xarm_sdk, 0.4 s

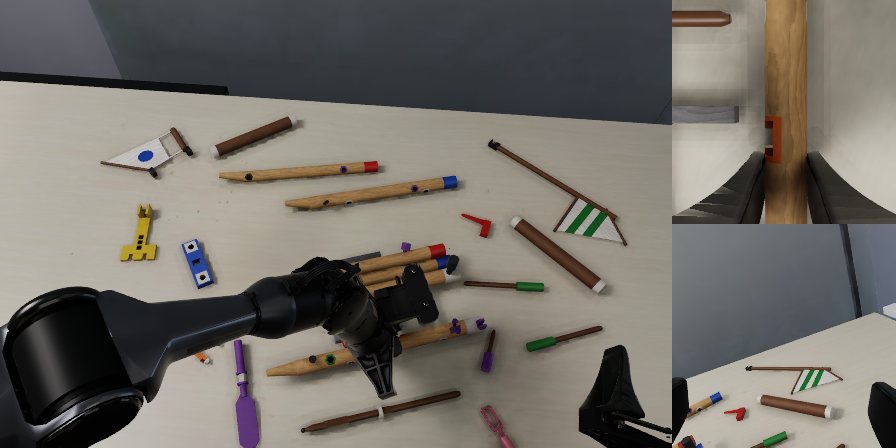R 177 -328 228, 98 -19 -2, -19 -93 -32, 97. L 261 -72 30, 12 -33 -94, -94 -34 0, 21. Camera -8 -31 734, 55 6 -83, 10 -99 0
right.set_servo_cartesian([176.7, -327.5, 227.9, -93.8, -71.1, -97.5])
right.set_gripper_position(850)
left.set_servo_cartesian([261.1, -72.4, 30.3, -179.8, -20.4, -70.0])
left.set_gripper_position(186)

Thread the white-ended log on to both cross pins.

left.set_servo_cartesian([268.5, -68.4, 29.6, -179.6, -20.0, -70.0])
left.set_gripper_position(0)
